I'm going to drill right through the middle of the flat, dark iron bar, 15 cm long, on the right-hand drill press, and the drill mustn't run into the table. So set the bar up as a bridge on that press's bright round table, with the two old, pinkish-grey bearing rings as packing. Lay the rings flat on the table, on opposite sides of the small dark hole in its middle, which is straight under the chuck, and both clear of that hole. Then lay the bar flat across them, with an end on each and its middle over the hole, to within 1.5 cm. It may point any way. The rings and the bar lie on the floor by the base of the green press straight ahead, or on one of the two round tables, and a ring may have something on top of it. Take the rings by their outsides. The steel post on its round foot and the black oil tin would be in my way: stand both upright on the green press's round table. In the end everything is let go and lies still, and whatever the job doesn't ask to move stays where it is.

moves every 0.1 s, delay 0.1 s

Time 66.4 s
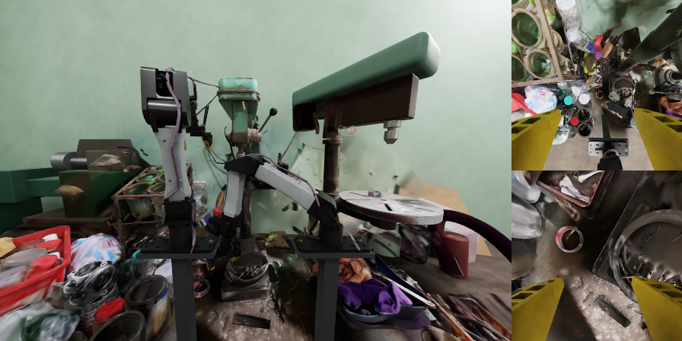C506 R460625409480594528583501555090 L431493424498589546600501503094

R476525492502487500500
R477525492502487500500
R478526492502487500500
R487520492501490499500
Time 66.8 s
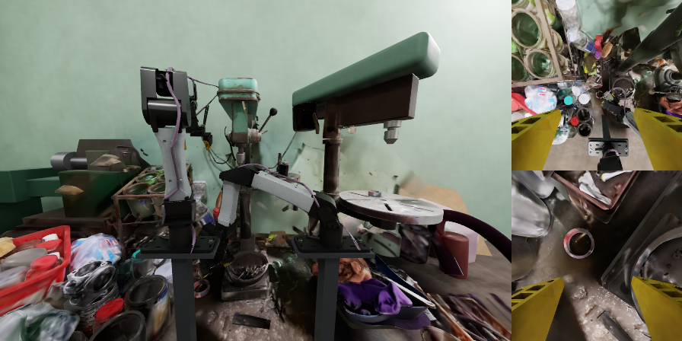C506 R451633409475593528577501564090 L431493424498589546600501503094

R490519491501490499500
R491518491501491499500
R489519492501491500500
R493516492501493499500
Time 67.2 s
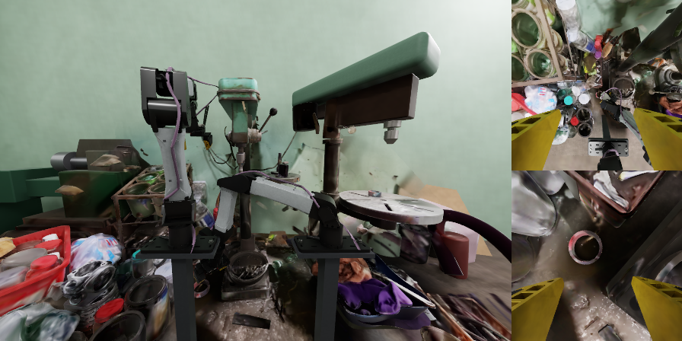C506 R446638408472592528572501570090 L431493424498589546600501503094

R496514492500494499500
R497513492500495499500
R498513493500495499500
R499514492500495499500
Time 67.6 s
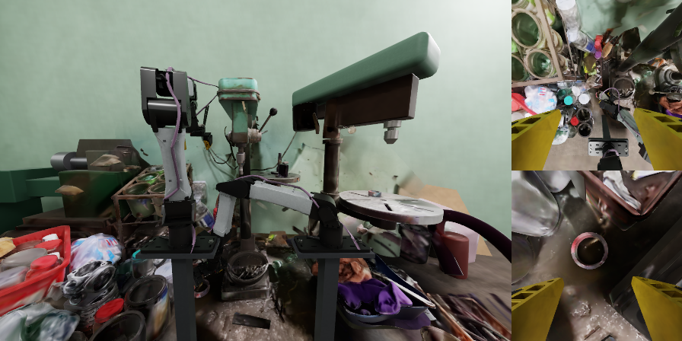C506 R444641408470591528569501572090 L431493424498589546600501503094

R499514492500495498500
R499514492500495498500
R499512492500496499500
R502509491500496498500
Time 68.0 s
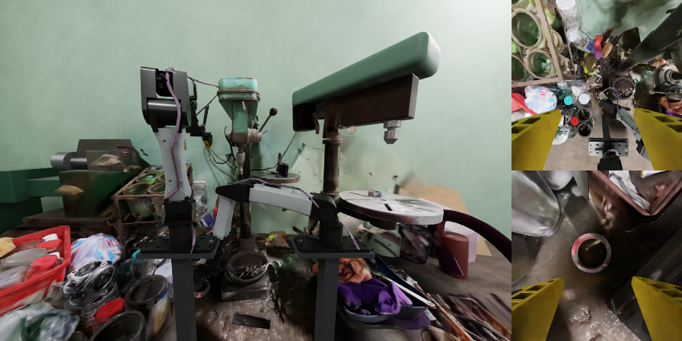C506 R442643408469591528568501574090 L431493424498589546600501503094

R504508491499497498500
R503507492499497498500
R503506492499497498500
R504506493500498498500
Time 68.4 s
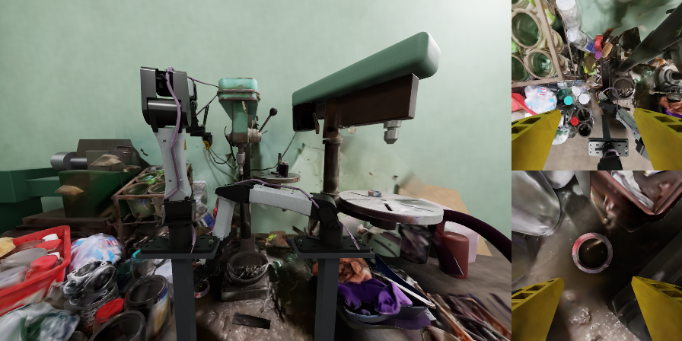C506 R442644408469591527567501574090 L431493424498589546600501503094

R505506493
R504505495
R504503497
R503501500
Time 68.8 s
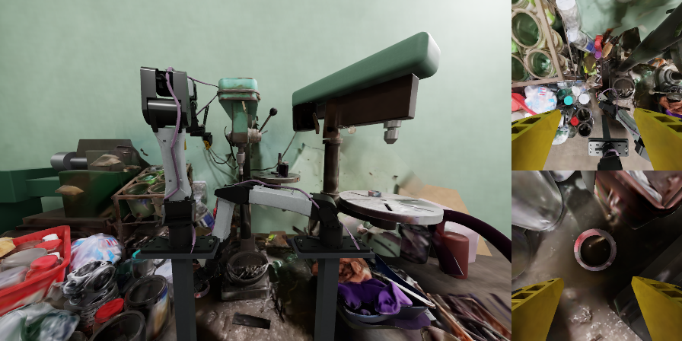C506 R442645406469591527565500576090 L431493424498589546600501503094

R503500501
R503500500
R503501500
R502500501
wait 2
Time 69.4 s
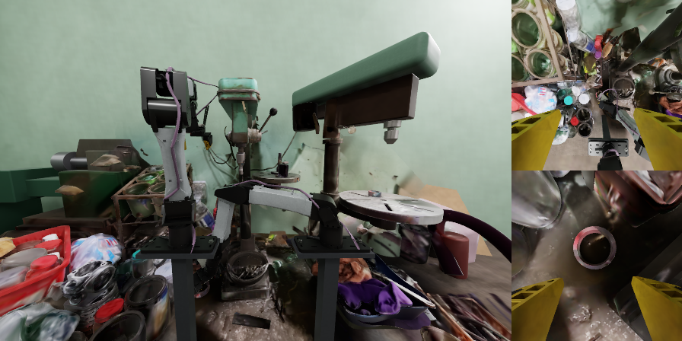C506 R443646406470592526565500576090 L431493424498589546600501503094

R496507501
R492515501
R491522502
R493524501
R495520501
R493515503
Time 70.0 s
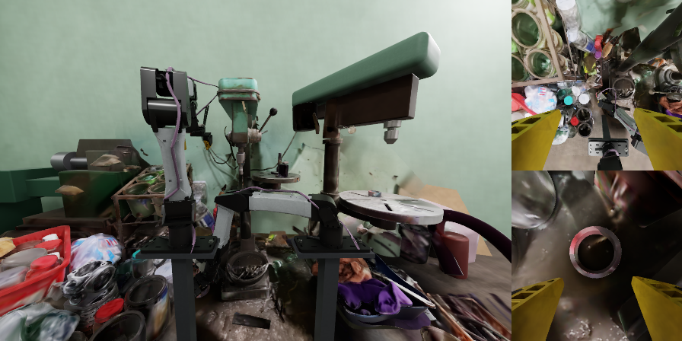C506 R441653407469591527565500576090 L431493424498589546600501503094

R490509506
R488506509
R487505510
R489505510
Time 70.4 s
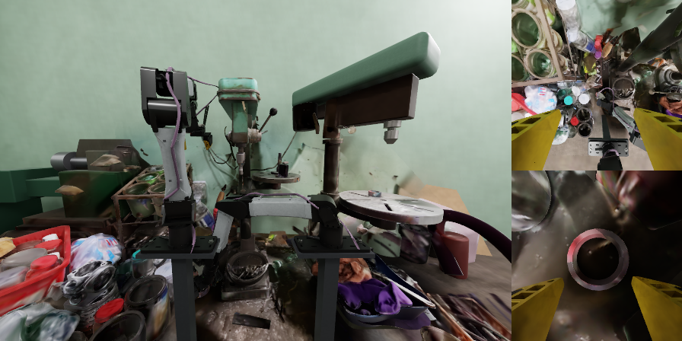C506 R437656408469591527565500576090 L431493424498589546600501503094

R494505507
R497505506
R497504506
R495503508
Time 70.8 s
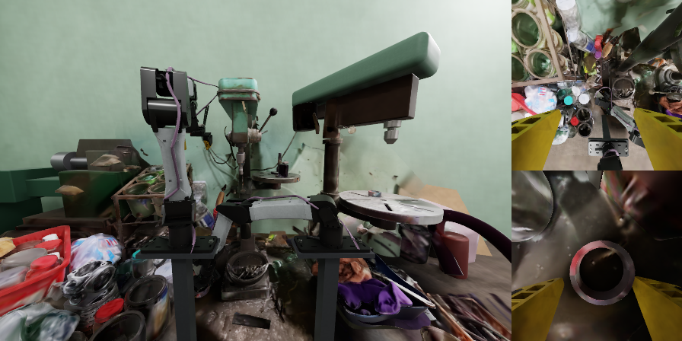C506 R434657409469591527565499576090 L431493424498589546600501503094

R496502507
R496502507
R496502507
R496502506
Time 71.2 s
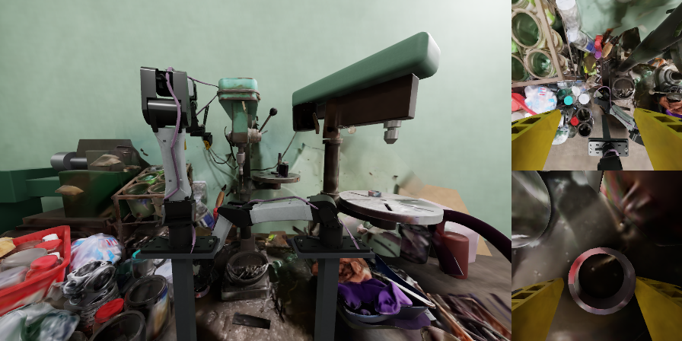C506 R433658411469591528565499576090 L431493424498589546600501503094

R498501505
R500501503
R500500503
R500500503
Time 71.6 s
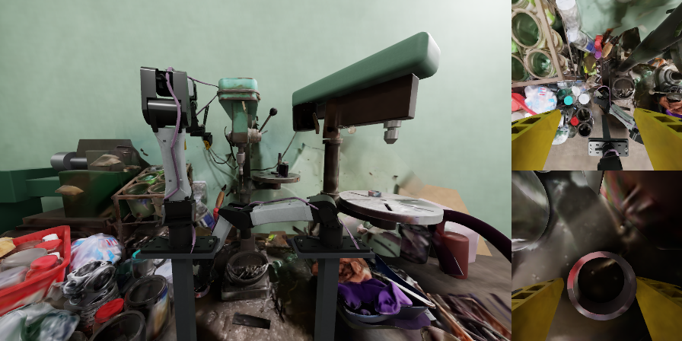C506 R432659412470591528565499576090 L431493424498589546600501503094

R499500503
R499499503
hold
hold
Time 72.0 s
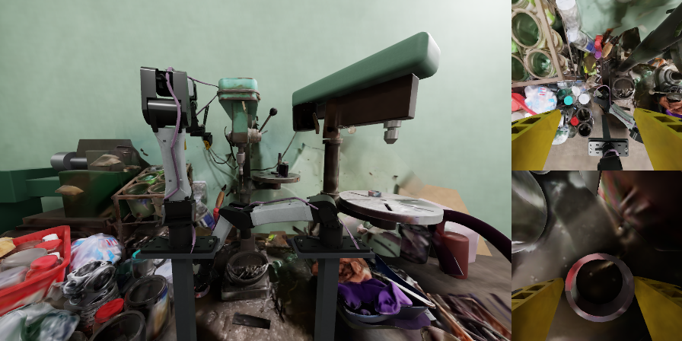C506 R432659412470591527565499576090 L431493424498589546600501503094

hold
hold
hold
hold
R499500500500499500465
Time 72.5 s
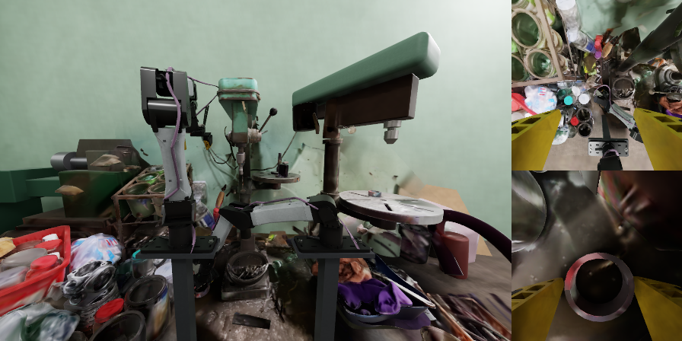C506 R432659412470592526565500576090 L431493424498589546600501503094

R499500500500500500465
R498499500500500500477
R498500500500500501477
R498500499500500501477
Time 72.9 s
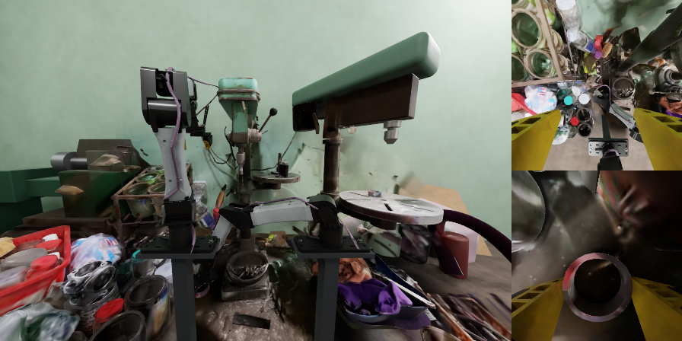C506 R432659413471592527565499576079 L431493424498589546600501503094

R498496499
R499493500
R499488500
R499483500
R499479500
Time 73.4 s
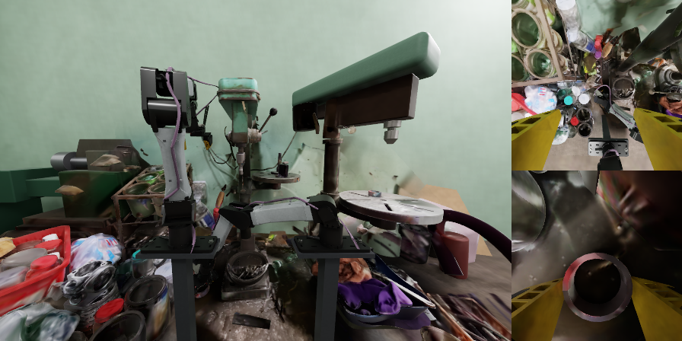C506 R433659412470591527565499576079 L431493424498589546600501503094

R496474501
R492474503
R488474505
R485474507501501503490
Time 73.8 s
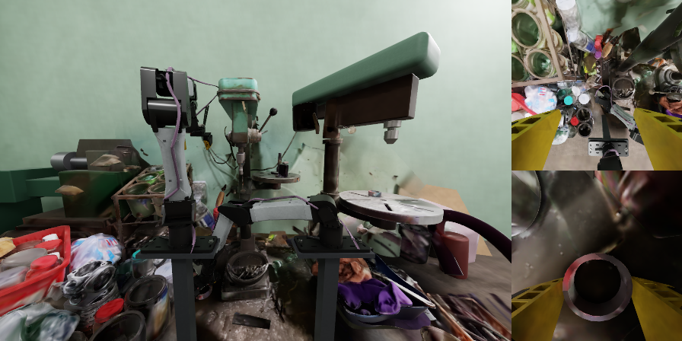C506 R436659410472593525564499577079 L431493424498589546600501503094

R484474508501501503490
R484474507501501503490
R484474507501500503490
R484474508502501504490
R481475510503501505490
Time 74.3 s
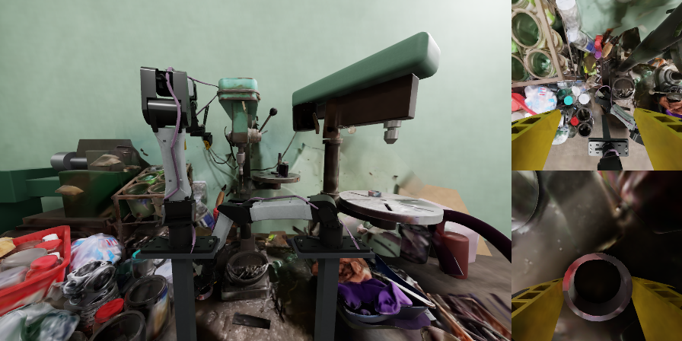C506 R438659409475594523564498577079 L431493424498589546600501503094

R478477511504501507490
R479481511504501507490
R486488508503501505490
R492495505502500503490
